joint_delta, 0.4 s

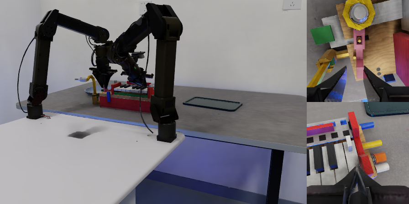R joints 63 86 61 -51 45 72, 250 -100 129, 67 -19 -71, -27 -96 0, 0. L joints -29 101 83 -70 -1 -17, 286 142 104, 1 -1 -100, -22 -97 1, 23. Camera -817 -631 371, 88 40 -26, 41 -91 -1

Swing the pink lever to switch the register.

L494509551453496491499
